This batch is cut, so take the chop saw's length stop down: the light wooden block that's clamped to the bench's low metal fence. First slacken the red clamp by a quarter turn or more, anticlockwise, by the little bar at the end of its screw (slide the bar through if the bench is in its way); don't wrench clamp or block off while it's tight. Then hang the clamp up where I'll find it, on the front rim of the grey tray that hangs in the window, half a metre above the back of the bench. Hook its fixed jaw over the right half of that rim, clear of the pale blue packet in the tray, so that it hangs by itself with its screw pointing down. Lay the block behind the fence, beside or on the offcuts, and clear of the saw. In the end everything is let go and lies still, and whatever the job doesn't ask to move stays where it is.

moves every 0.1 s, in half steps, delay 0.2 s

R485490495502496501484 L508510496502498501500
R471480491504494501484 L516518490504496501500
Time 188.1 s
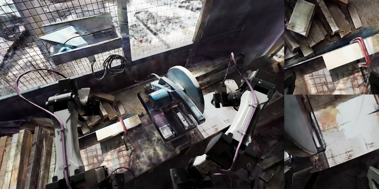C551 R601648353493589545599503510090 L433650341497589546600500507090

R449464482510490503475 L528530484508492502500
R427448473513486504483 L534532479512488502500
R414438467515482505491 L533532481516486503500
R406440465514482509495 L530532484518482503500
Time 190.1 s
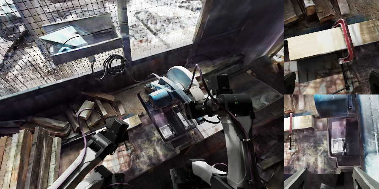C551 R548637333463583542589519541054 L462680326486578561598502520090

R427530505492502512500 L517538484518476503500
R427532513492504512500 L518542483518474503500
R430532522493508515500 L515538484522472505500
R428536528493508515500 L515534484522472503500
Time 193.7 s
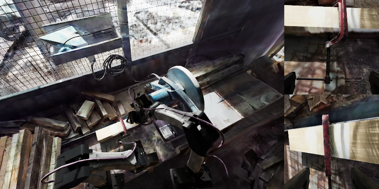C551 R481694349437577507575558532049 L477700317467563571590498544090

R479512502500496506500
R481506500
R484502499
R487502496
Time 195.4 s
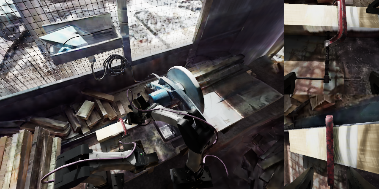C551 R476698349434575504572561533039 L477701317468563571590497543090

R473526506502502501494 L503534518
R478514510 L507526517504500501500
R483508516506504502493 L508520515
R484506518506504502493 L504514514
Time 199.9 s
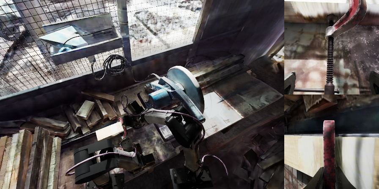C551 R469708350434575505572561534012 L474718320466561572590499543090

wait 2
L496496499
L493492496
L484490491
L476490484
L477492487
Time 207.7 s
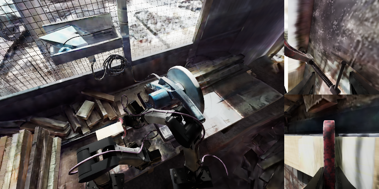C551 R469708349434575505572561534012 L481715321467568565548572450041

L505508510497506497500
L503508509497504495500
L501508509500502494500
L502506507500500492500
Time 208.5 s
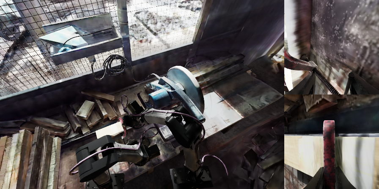C551 R469708349434575505572561534012 L480716324467569565542572445041

L506504500500500492500
L504502499500500492500
L506500500500500492500
L504498499
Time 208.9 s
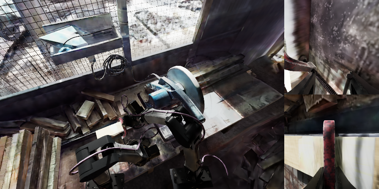C551 R469708349434575505572561534012 L480716324468569565543571445041

hold
hold
hold
hold
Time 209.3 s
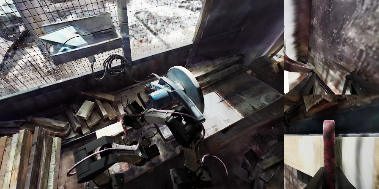C551 R469708349434575505572561534012 L481716324470570565545570445041

L496496501502498501500
L495490503503494497500
L489482501510484488500
L484474497515474479500
L479470493519466472500
L473470492522462469500
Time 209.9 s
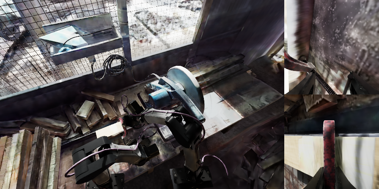C551 R469707349434575505572561534012 L481715324471570565550569448041

L468474488524460470500
L467476486526458470500
L465478485526456470500
L464478487527456468500
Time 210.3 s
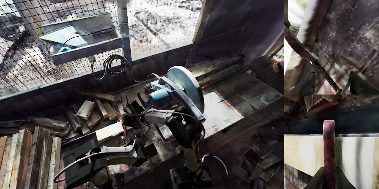C551 R469707349434575506572561534012 L478712323472570565569562463041

L462480486527456467500
L460482486527458468500
L463486484525458468500
L463488484525458468500
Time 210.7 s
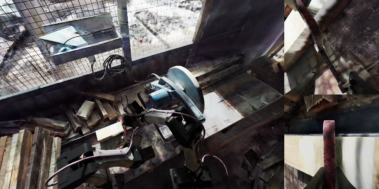C551 R469707349434575506572561534012 L475710320471569566585550485041

L463492484525458468500
L461494484524458470500
L459498483522458471500
L457502483522460471500
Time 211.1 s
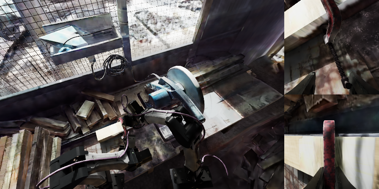C551 R469707349434575506572561534012 L471710317471569567595530510041

L456506480521462473500
L456508480520464477500
L466498481514474488500
L478486483510484495500
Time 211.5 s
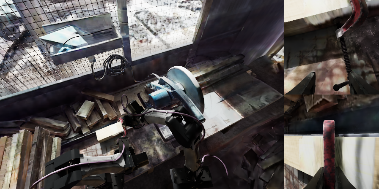C551 R469707349434575506572561534012 L467712315471568567595511529041

L493462475508492500506
L504444466505494504506
L510428468505494506511
L503424471502492507508
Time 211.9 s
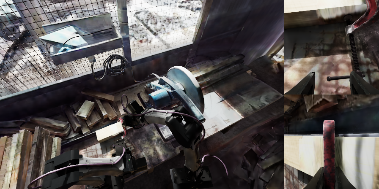C551 R469707349434575506572561534012 L467710311471568568594506534044

L483446480501490511505
L474468488500492515500
L475484492500494515500
L483488495500498513500
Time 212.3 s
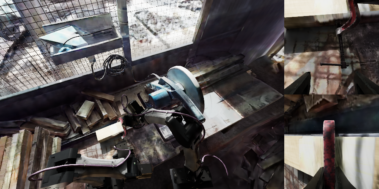C551 R469707349434575506572561534012 L471701308472568568594503535053

L489488496501498511500
L490490497501500509500
L492490498500500508500
L496494501
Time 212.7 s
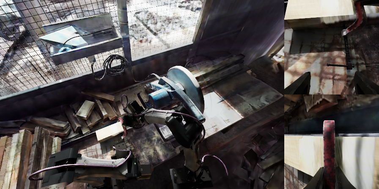C551 R469707349434575506572561534012 L469700307469567568593506537053

L497496501
hold
hold
hold
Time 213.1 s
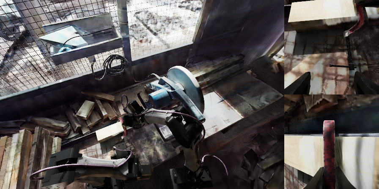C551 R469707349434575506572561534012 L468699307468566568593508537053

hold
R502498501
R502494501
R508482502
R511470504
R517458505
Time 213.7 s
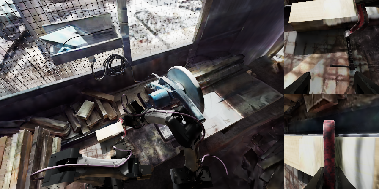C551 R469707349434575505572561534012 L468699307467566568593508536053

R521446507
R523438507
R521436507502502501490
R517422512512504502490
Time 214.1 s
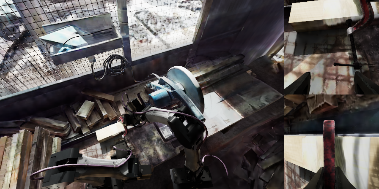C551 R470703350434575505572560534012 L468699307467566568593509536053

R516410515522508503490
R511422520524508503490
R501410536536512505490
R499406550545518503490
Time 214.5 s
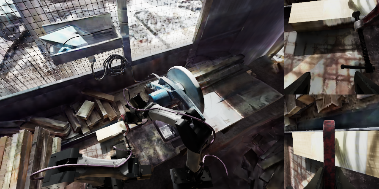C551 R473694349435575506572560535012 L468699307467566568593509536053

R500404554547520502490
R499386565553522504490 L498496506499504497485
R501374571558524508490 L494494513497510497485
R500380573556524507490 L493492517497510497491
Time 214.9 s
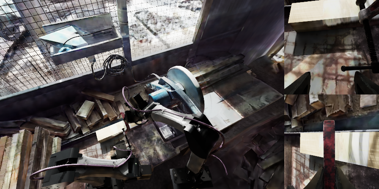C551 R474686348435575514573555540012 L468699307468566568593509536050

R503376572558526508490 L487488527492522498484
R502370574560526508490 L482488538490532499484
R503374572558526510490 L481486540490534499491
R504364575560528510490 L487488542487544500490
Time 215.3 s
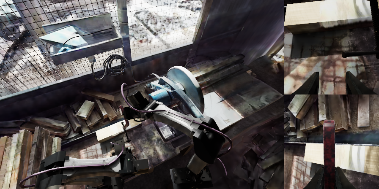C551 R474674352437571530575547547012 L466697311475570567595503532024

R505354577564530511490 L493492544484552505490
R506360575561530513490 L498498539484552505494
R507352578563530513490 L500500540484560499494
R507374571554528515490 L516504528488554498494
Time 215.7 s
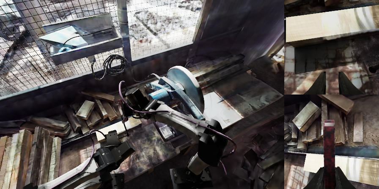C551 R473663355438565544577537552012 L458693317483574565597501523015

R506362575557528518490 L508502534490556493500
R505364571555528519490 L519500533495558490500
R506342575562530521490 L497498545494554486500
R503352570556528523490 L515494538502552488500
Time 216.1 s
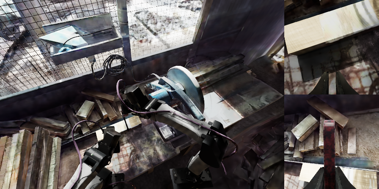C551 R474657358441561553579529554012 L453695320492581559600503509008

R506368563549526524490 L529486534507546490500
R507360565553528525490 L520474544512550487500
R510360564554528523490 L504470549512540487500
R509364559549528526490 L498470547514530490492
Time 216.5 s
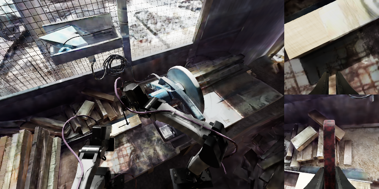C551 R473651361442555560580523556012 L452698321503585552600500494008

R509344566556530528490 L493476548514540490492
R511360560551528526490 L500476542516534490500
R512344564557530526490 L474476549514534490500
R513360559551530526490 L491480541513532491500
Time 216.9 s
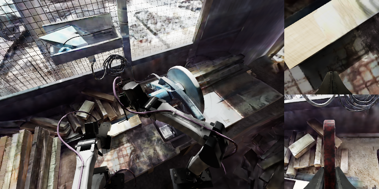C551 R472645364443548566580517557012 L448698324512587547599495484000

R513362559548530527490 L488480540513530491500
R513356560551530526490 L475490534513534491500
R513344565554532527490 L453500531511536491500
R513358560550530528490 L461500526511528493500
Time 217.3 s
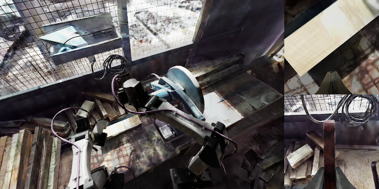C551 R472637366443540572581511558012 L444699327520588542596491474000

R513360559550532528490 L468504523513532493500
R514360557549532526490 L461502524514534494500
R513348560549532526490 L440514525509534490500
R515360553542530528490 L457510522511528493500
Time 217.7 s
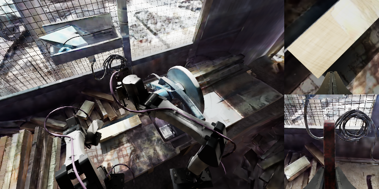C551 R471628370444530578582505557012 L436702328527589537593486465000

R521360548541530529490 L462508520511528493500
R525382541535528528490 L485496516514522494500
R522382544536528526490 L482498517511516493500
R522380544534528525490 L488498513511512493500
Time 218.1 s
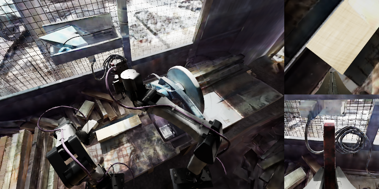C551 R469618373445521581583500556012 L426706329533589531588483455000

R522376544533528527490 L490498514509510492500
R527380542533528527490 L490498514509508492500
R530392539530528526490 L494496513509508492500
R531406537528528525490 L496494513509506492500
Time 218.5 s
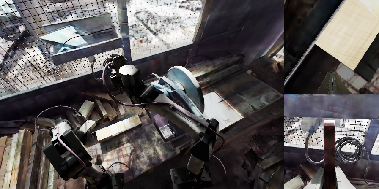C551 R467610376446514583583497555012 L423708330536589529584482449000

R531414537526528525490 L500494513509504492500
R531416537524528524490 L503492511509502492500
R531410537525528527490 L505492510509500492500
R533406535525528527490 L505490512508498494500
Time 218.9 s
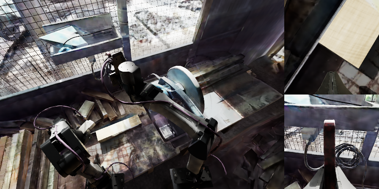C551 R467607377446512584584494554012 L421709330537589528583482447000

R536410532525526527490 L505492512508498494500
R536418532523526526490 L505492512508498494500
R535426530521526525490 L505492512508498494500
R535428530519526527490 L503494509508498496500
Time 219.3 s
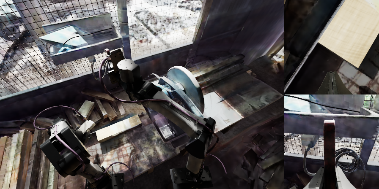C551 R466603378447509584584493554012 L422708330538588528583482447000

R535428530519526527490 L502496507
R537428530519526527490 L501498504
R537430528519524527490 L499498504
R533436523518522524490
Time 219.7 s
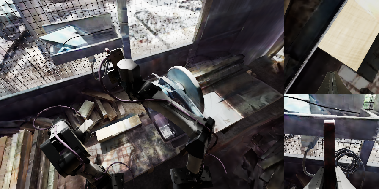C551 R466603378448508585584493553012 L423708331540587531583481447000

R530440520518520524490
R525444514516516522490
R518452510513510519490
R510462503512506516490
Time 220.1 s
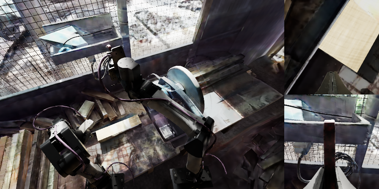C551 R468600380453504588588494547012 L422708331539586531583482447000

R504470499509502511490
R499482497506498508490
R495494496
R495502496
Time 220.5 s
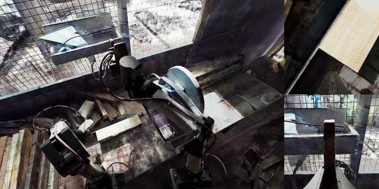C551 R471595382457496590590498543012 L422708332539586532583482447000

R494506498
R494508498
R496510499
R496508499
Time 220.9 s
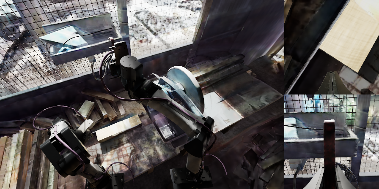C551 R471593382458494590591499543012 L422707332539586532583482447000

R496510499
R496510499
R498508499
R498508499
R500506500
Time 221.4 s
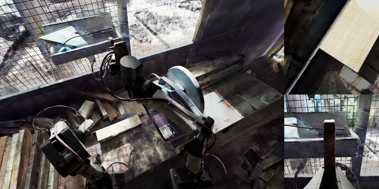C551 R470594381457495590590499543012 L422707332539586532583482447000

R500506500
hold
hold
hold
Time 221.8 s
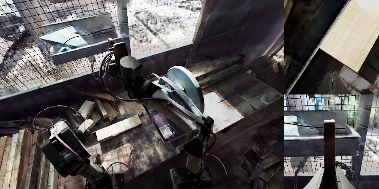C551 R470595382456495590590499544012 L422707332539586532583482447000

hold
R497498510 L500512500
R490498520 L499522502
R480498538 L500540506
R473496554 L501552511
R469498560 L505556512
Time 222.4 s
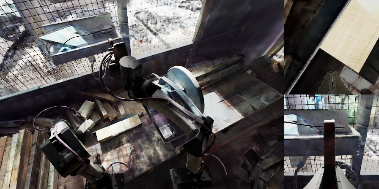C551 R469595383456496590590498544012 L422708332538587532583483447000

R470500556 L509554513
R477506541 L517538507501502498500
R483510528504498501490 L525528501504504499500
R489514522507500504490 L534518492507506498500
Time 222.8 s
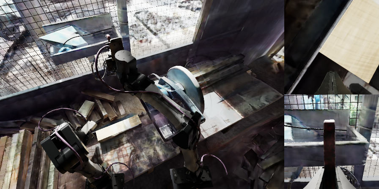C551 R464596393457496590590498543012 L424715333539587532583483447000

R491512522510500507490 L540510487511508497500
R490512526516500509490 L543498490516510496500
R490504526522500511490 L552496487516512495500
R490496526525500514490 L560496487518516491500
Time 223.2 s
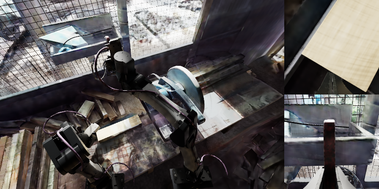C551 R463600395456495590590498544012 L427718330537587533582486445000

R488494526529500515490 L565496487518516489500
R487498521527500515490 L566496489518516489500
R490498518525500514490 L564494490519516487500
R495496511520500510490 L551492497516514488500
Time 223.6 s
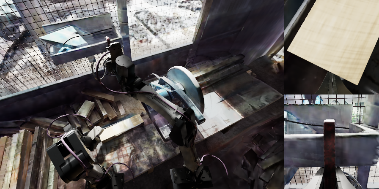C551 R462602399457487589590498543012 L433718327538585536580489441000

R495498509518500510490 L546492500516512488500
R495502509517500507490 L544492501514512488500
R495504509515500507490 L546494500514512488500
R495504509513500506490 L542492500514510488500
